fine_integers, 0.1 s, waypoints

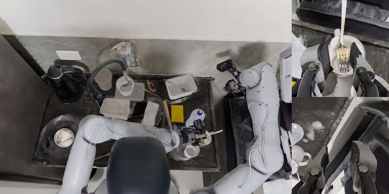R 549 -431 242, 25 14 -96, 50 -87 0, 32. L 326 -312 145, 25 -88 -40, -96 -28 0, 24. Camera 59 -27 1173, 42 1 -91, 3 -100 0
54904,-43121,24243,-29359,-7847,-4360,3207,32577,-31208,14461,17542,-13175,11417,2429

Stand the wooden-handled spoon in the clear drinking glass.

54900,-43200,24245,-29318,-7858,-4380,3160,32232,-29969,15206,17471,-13144,11446,2494
